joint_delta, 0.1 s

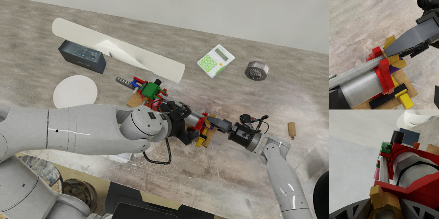R joints 109 28 -123 -92 115 48 34, 430 -128 153, 28 96 0, 26 -8 -96, 26. L joints 119 60 -142 -127 -153 19 22, 376 -49 246, 47 -47 -74, -70 -71 1, 89. Camera 105 -29 965, 38 9 -92, 23 -97 0

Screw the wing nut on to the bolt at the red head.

R500500500500501499500474 L500500500500500500500501
